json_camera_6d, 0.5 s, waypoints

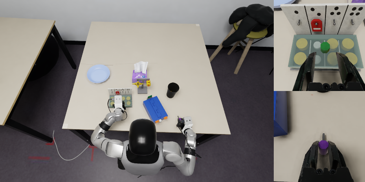R 303 201 1091, -15 -46 87, 98 -16 9, 17. L -121 76 1100, -4 -43 90, 100 -2 4, 36. Camera 1077, 1 -48 -87
{"right": {"position": [0.303, 0.201, 1.091], "rotation": [-0.097, -0.872, -0.481, 0.983, -0.158, 0.088], "gripper": 0.017}, "left": {"position": [-0.121, 0.076, 1.100], "rotation": [-0.007, -0.901, -0.433, 0.999, -0.025, 0.036], "gripper": 0.036}}

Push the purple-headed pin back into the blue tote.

{"right": {"position": [0.223, 0.251, 1.040], "rotation": [-0.122, -0.759, -0.640, 0.925, -0.320, 0.204], "gripper": 0.000}, "left": {"position": [-0.120, 0.076, 1.100], "rotation": [-0.007, -0.901, -0.434, 0.999, -0.025, 0.035], "gripper": 0.036}}
